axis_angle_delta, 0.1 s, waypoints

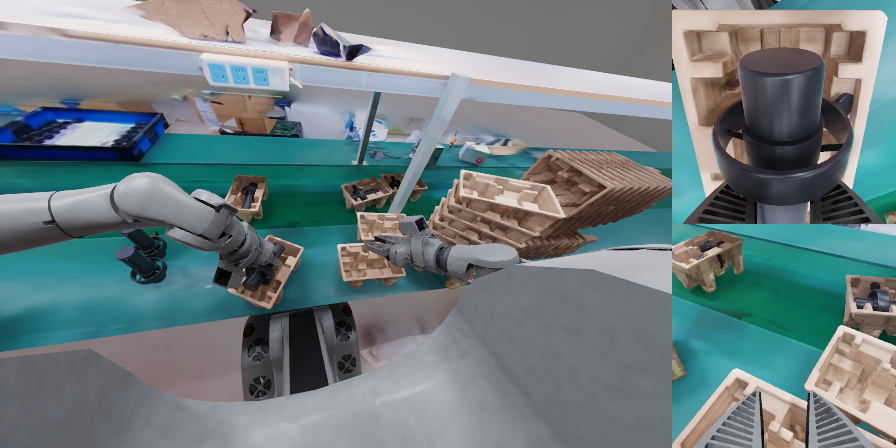R 211 -250 191, 68 29 -67, 39 -92 0, 39. L 223 86 131, 30 -18 -94, 52 85 1, 49. Base. Head -14 51. Camera -110 11 704, 61 -23 -76, -21 -97 12

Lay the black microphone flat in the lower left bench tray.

right position: 0.0 0.0 0.1; rotation: -0.47 -0.42 -0.78 0.4; gripper: 3.9
left position: -0.4 -0.1 -3.8; rotation: 0.06 1.00 0.05 1.0; gripper: 0.6
base: 0.0 0.0 0.0
head: 0.0 -0.1
